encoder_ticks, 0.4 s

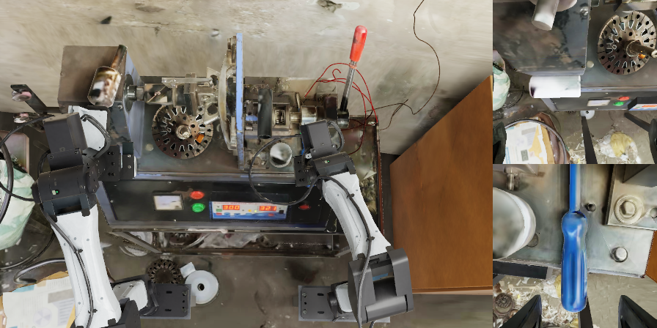R joints 16 88 59 -47 2 8, 303 -153 82, 24 2 -97, 12 -99 0, 53. L joints 13 77 98 -84 5 12, 276 276 307, 47 2 -89, 0 -100 -2, 98. Camera 6 -4 1342, 24 0 -97, 2 -100 0
2225,3050,2717,1515,2074,2144,53,2191,2925,3165,1095,2105,2183,98

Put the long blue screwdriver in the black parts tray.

2231,3094,2674,1603,2075,2150,52,2191,2925,3165,1095,2105,2183,98
